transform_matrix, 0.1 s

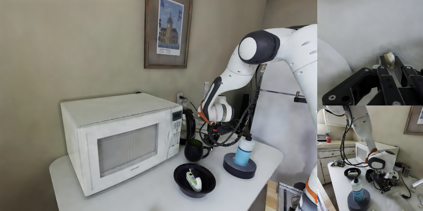R 436 -350 16, 0 0 -100, 31 95 0, 18. Camera 173 548 544, 59 -76 -28, -78 -62 4
matrix: -0.952 0.307 -0.004 0.436 0.307 0.952 0.003 -0.350 0.005 0.001 -1.000 0.016; gripper: 0.018

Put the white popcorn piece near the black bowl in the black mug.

matrix: -0.951 0.308 -0.004 0.435 0.308 0.951 0.005 -0.349 0.005 0.003 -1.000 0.030
